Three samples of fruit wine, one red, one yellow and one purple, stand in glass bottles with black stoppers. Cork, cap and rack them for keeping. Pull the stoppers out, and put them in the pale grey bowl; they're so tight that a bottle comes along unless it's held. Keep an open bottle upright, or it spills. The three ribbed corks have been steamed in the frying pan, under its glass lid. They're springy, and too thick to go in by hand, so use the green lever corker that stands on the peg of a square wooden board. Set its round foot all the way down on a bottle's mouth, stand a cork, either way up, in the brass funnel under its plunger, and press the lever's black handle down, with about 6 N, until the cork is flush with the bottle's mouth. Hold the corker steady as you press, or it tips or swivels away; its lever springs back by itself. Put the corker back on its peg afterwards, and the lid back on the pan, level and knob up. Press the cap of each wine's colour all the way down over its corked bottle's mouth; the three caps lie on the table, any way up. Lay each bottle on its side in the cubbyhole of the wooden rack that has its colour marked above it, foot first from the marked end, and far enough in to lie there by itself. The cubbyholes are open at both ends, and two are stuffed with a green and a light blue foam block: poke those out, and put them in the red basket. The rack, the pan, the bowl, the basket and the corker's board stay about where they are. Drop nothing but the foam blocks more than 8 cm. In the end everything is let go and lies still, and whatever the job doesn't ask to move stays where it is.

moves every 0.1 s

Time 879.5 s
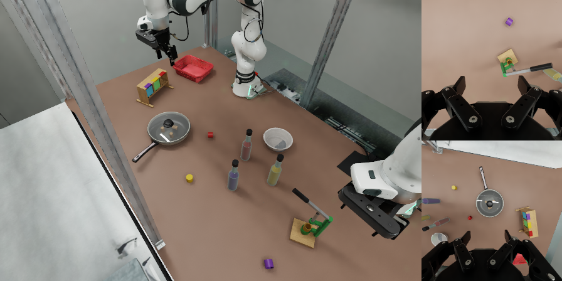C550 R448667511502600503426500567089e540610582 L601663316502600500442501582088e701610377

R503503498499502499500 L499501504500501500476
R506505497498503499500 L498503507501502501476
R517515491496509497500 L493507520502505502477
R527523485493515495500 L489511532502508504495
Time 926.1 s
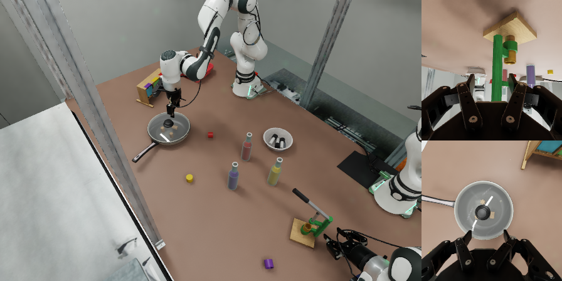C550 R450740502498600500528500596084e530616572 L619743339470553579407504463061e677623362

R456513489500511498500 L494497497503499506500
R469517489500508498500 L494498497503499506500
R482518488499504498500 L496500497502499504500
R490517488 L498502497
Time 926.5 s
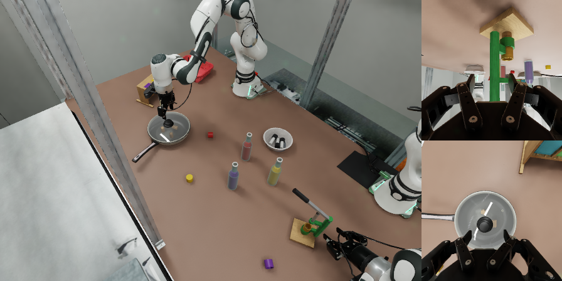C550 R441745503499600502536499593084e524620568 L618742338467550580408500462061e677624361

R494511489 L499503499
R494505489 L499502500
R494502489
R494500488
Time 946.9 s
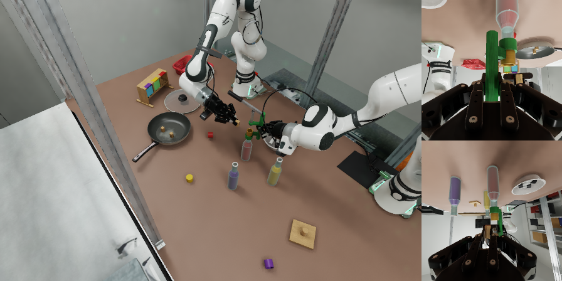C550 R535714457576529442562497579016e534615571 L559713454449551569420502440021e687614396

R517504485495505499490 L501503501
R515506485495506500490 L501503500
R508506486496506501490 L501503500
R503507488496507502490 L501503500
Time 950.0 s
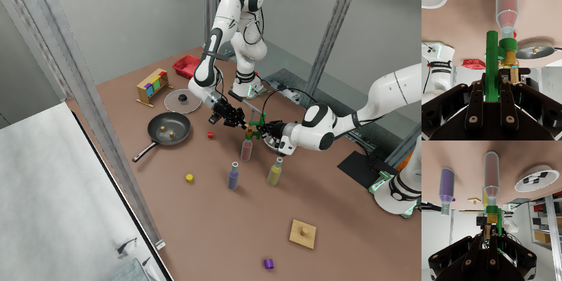C550 R545716453575526439563500577016e536615569 L559713454449551569420502440021e687614396

R513500498500497500490 L501503500
R512500498500497500490 L501503500
R510500498 L501503500
R507500499 L501503500
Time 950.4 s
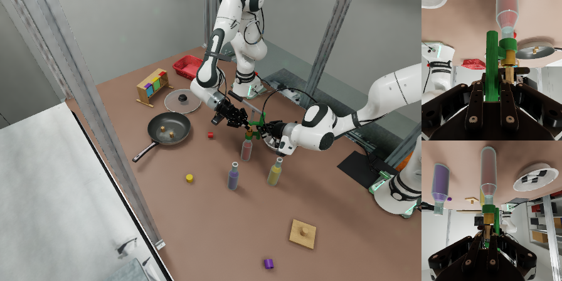C550 R549716452576526441562500579016e537615569 L559713454449551569420502440021e687614396

R504500499 L501503500
L501503500
L501503500
L501503500
L501503500
L501503500
L501503500
L501503500
R499501499 L501503500
L501503500
R499502499 L501503500
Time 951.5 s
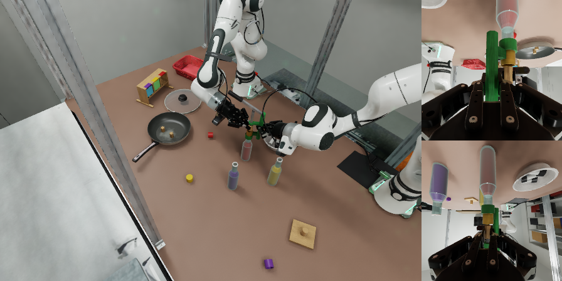C550 R550716452576526441561500579016e537615568 L559713454449551569420502440021e687614396

R499503499 L501503500
R498504498 L501503500
R498505498 L501503500
R498506498 L501503500
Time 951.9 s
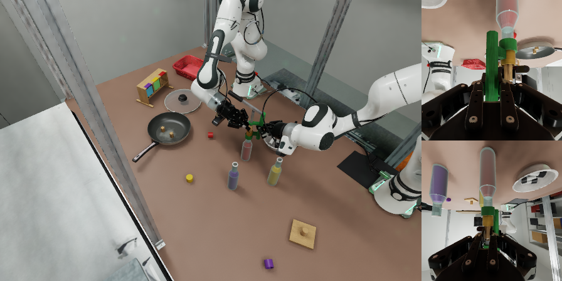C550 R550717452576526441561500579016e536615568 L559713454449551569420502440021e687614396

R498506498 L501503500
R498505498 L501503500
R498503497 L501503500
R498501497 L501503500
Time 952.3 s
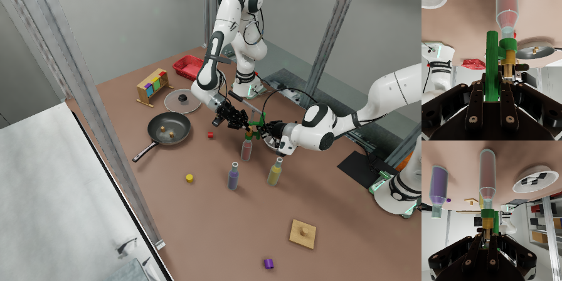C550 R550719452576526441561500579016e536616567 L559713453449551569420502440021e687614396

R498501498 L501503501
R498501498 L501503501
R498501498 L501503500
R498501498 L501503500
R499501498 L501503501
R499501499 L501503501
L501503502
L502503502
L502503502
L502503503
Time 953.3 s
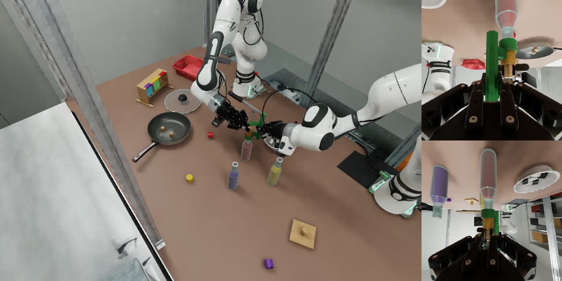C550 R549719452576525441561500579016e535616567 L559713453448551569420502439021e686614396

R500501500500499500514 L502503503
R500501500500499500513 L502503503
R500501500500499500513 L502503503
L502503502
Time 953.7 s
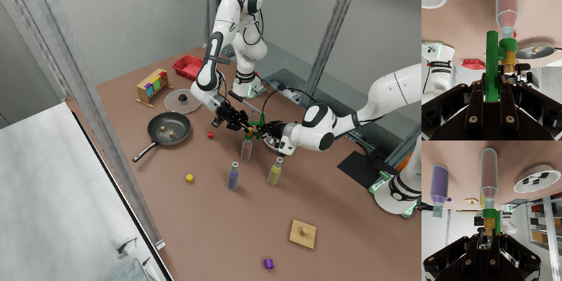C550 R549719451576525441561500579029e535616567 L559713453449551569420502440021e686614396

R500501502 L501503501
R501501503 L501503502
R501501503 L501503502
R501501503 L501503502
R501501503 L501503502
R501501503 L501503502
R501501503 L501503502
R499500504 L501503502
R498499505 L501503501
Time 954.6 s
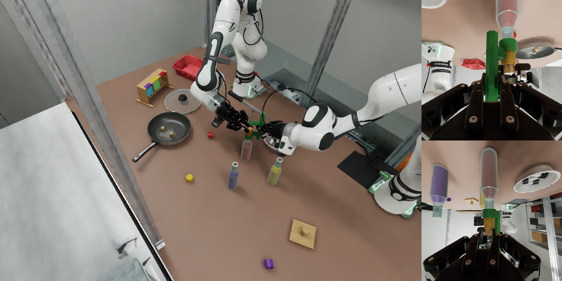C550 R549719451577525441561500579029e535616567 L559713453449551569420502440021e686614396

R494497507 L501503501
R490494509 L501503500
R483491514 L501503500
R477487518 L501503500
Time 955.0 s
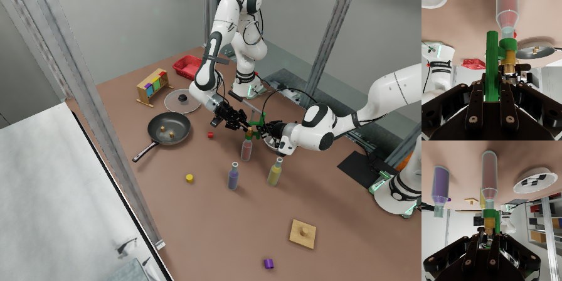C550 R547719453577525442560500580029e534616567 L559713454449551569420502440021e686614396

R474483525 L501503500
R474478530 L501503500
R482468539500501499471 L501503500
R490462547501502499471 L501503500
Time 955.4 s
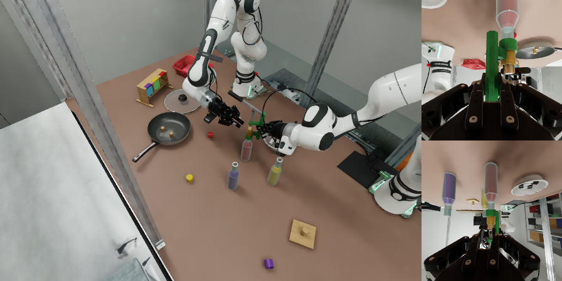C550 R539716459577525442560501580020e535615570 L559713454449551569420502440021e686614396

R503452559501504500473 L501503500
R511443567502507500489 L501503500
R516430565502512500500 L501503500
R517421560502516500500 L501503500
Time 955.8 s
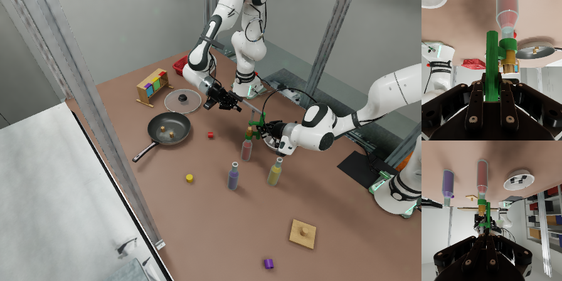C550 R539703473575523439563500578000e548610583 L559713454449551569420502440021e686614396

R514413535501523500500 L501503500
R511410511499529499500 L501503500
R507416483498532498500 L501503500
R503427463498532498500 L501503500
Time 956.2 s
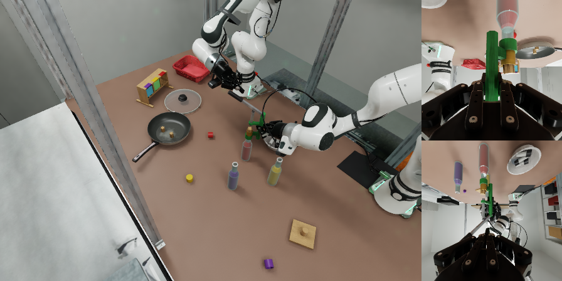C550 R539678474558522422580501560000e575610601 L559713454449551569420502440021e686614396

R502443451498529497500 L501503500
R499454445497526496500 L501503500
R494465447497522496500 L501503500
R489471450497519496500 L501503500
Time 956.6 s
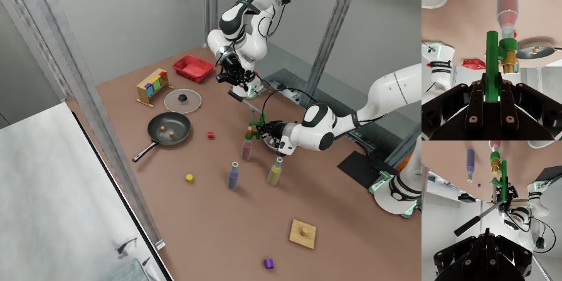C550 R540665459538521410592503539000e586613607 L559713454449551569420502440021e686614396

R484481461498514495500 L501503500
R480490469498511495500 L501503500
R474504480499508495500 L501504500
R468514487499506495500 L501504500
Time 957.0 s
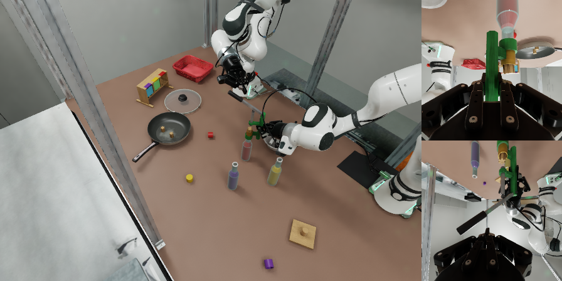C550 R537664452531520407595502532000e583612603 L559713454449551569420502440021e686614396

R465523493498505496500 L501505500
R463529497497504497500 L501506500
R465534499497503497500 L501507500
R467539500497503497500 L501508500
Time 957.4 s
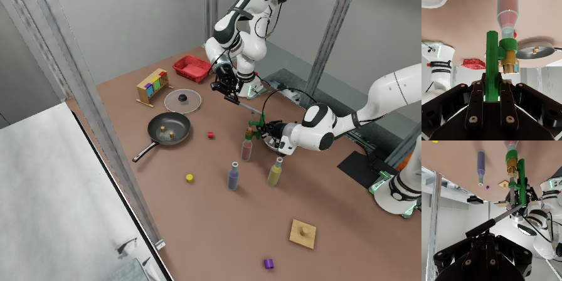C550 R529675451530521407595501531000e575610596 L559713454449551569420502440021e686614396

R471543501497503497500 L501509500
R476546501496503497500 L501509500
R482547502496503497500 L501509500
R485549503497503497500 L502509501
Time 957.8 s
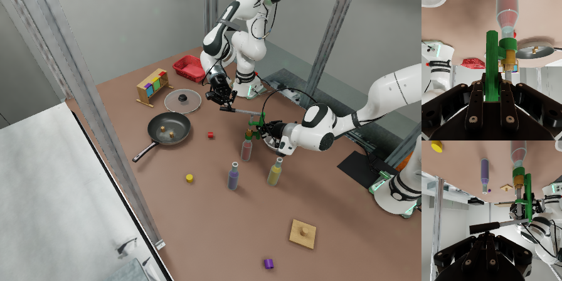C550 R523688451530519407595502531000e565608589 L559713453448550569421502439021e686614396

R490551503498504498500 L502510501
R494552504499504498500 L502510501
R501554504500504498500 L502511499
R505554504501503498500 L503511499
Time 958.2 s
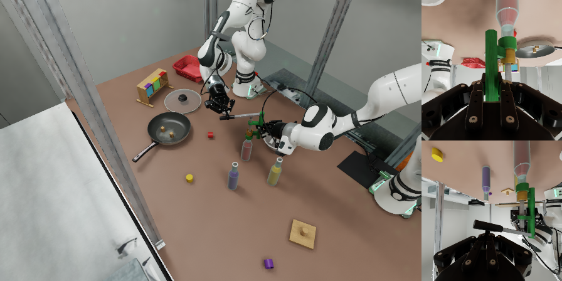C550 R522700450530518406595502531000e555608583 L558713454448550570420502440021e686614396

R509549503501503498500 L503511499
R511545503500503498500 L503511499
R515542503500503498500 L503511499
R518540503501503498500 L503511499
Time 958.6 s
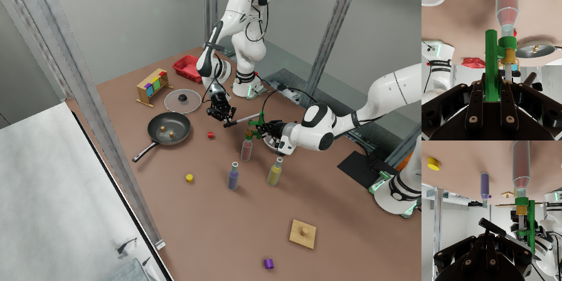C550 R524711449529516406595501530000e547610577 L559713454448550570420502440021e686614396

R520538504502503498500 L503511499
R522536505502502499500 L503511498
R522533506503501499500 L503511498
R520528507503501499500 L503511498
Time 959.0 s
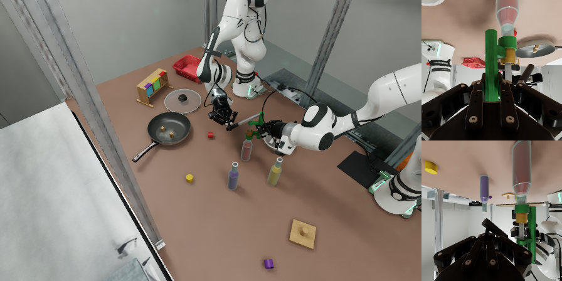C550 R526716448527514405596502528000e543611575 L558713454448550570420502440021e686614396

R521527508504500499500 L503512498
R521526508504500499500 L503512498
R521526508505499499500 L503512498
R521526508505499499500 L503512498
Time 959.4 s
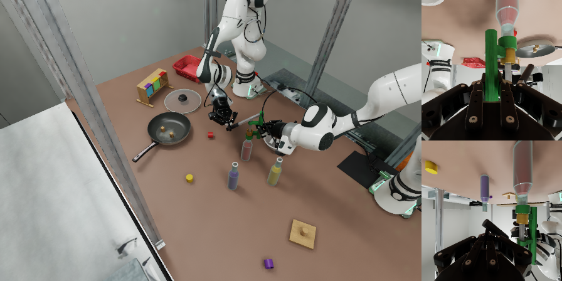C550 R525716448527514405596502527000e543611574 L558713454448550570420502440021e686614396

R521526509505499499500 L503512498
R521526509505499499500 L503512498
R521526509505499499500 L503512498
R521526509505499499500 L503512498
R519522509505499499500 L503511498
R517519509505499499500 L503510498
R512510510505499499500 L503509498
R506500510505499499500 L503507498
R499484511505499499500 L503507498
R493467512505499499500 L503506498
R489445512504500499500 L503506498
R487426511503501500500 L503505498
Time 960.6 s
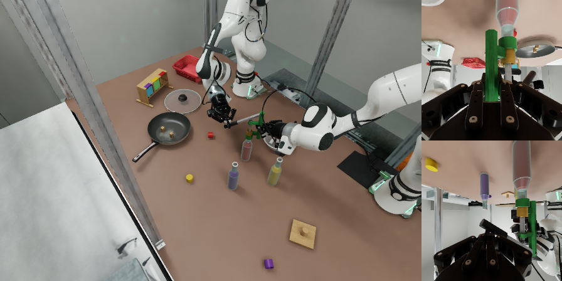C550 R523709449529515406596500530000e548610578 L558713454448550570420502440021e686614396

R493413510503502500500 L503505498
R501408510503502501500 L503505498
R515409509502502501500 L503505498
R527412508502502500500 L503505498
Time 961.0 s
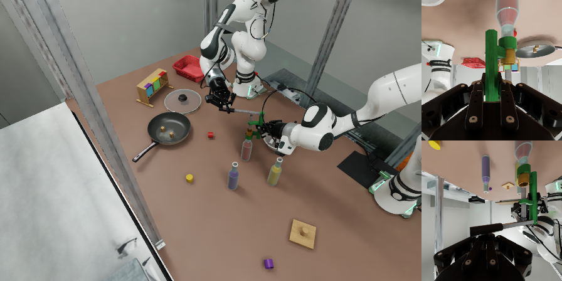C550 R523684448529516406595501530000e564608589 L558713454448550570420502440021e686614396

R534420511502502500500 L503505499
R536427515502502500500 L503505499
R525438526502502501500 L503505499
R514447536 L503505499
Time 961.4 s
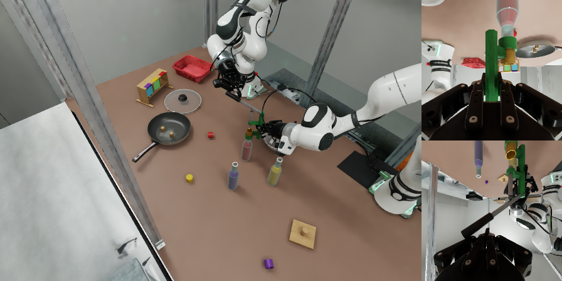C550 R533663450531517406595502531000e579611600 L558713454448550570420502440021e686614396

R496467544500501505540 L503505499
R484485548499499509540 L503505499
R475508543497494518540 L503503499
R469524536495490525540 L503501499
